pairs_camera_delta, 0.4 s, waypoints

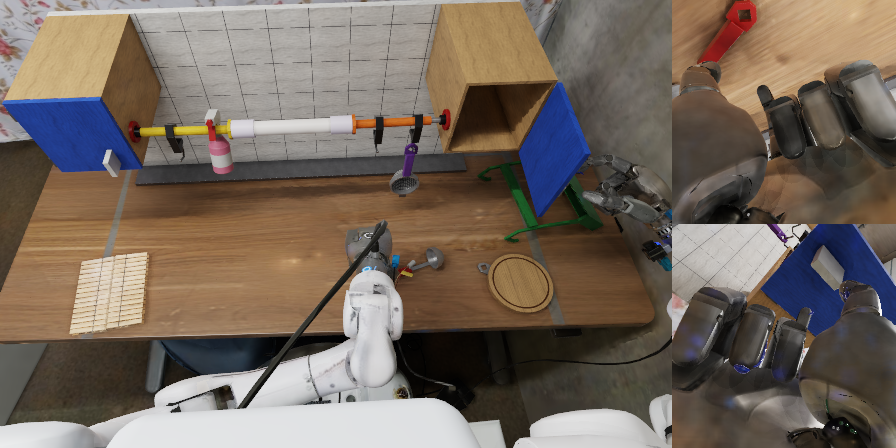R 428 -69 732, -100 -2 1, -2 85 -52, 38, tips -48 -141 241, -45 -189 241, -19 -147 138, 2 -149 134, 22 -156 126. L 107 83 912, 9 47 88, -39 -79 47, 41, tips -75 143 227, -75 196 227, -35 155 128, -17 158 123, 1 165 116. Camera 903, 0 -52 -85

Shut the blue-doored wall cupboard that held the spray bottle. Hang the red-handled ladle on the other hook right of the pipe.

R: position x=+0 y=+0 z=+0 rotation rx=+0.0 ry=+0.0 rz=+0.1 grip=-1 index index_x=+0 index_y=+0 index_z=+0 ring ring_x=+0 ring_y=+0 ring_z=+0 | L: position x=+4 y=+8 z=+13 rotation rx=-2.2 ry=-3.5 rz=+3.4 grip=+1 ring ring_x=+0 ring_y=+0 ring_z=+0
